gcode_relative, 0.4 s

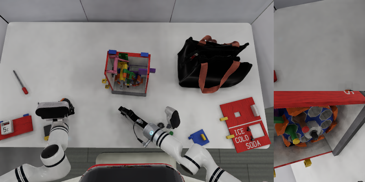R 274 45 56, 55 70 -45, -38 -27 -88, 24. L 307 294 48, 62 25 -74, 9 -96 -25, 27. Camera 147 -11 866, 25 0 -97, -1 -100 0

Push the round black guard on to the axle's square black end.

T1 G91 G1 X0.0 Y0.0 Z0.0 A0.0 B0.0 C0.0 S23.9
T2 G91 G1 X-8.5 Y-26.9 Z2.5 A6.1 B2.7 C-14.4 S0.0
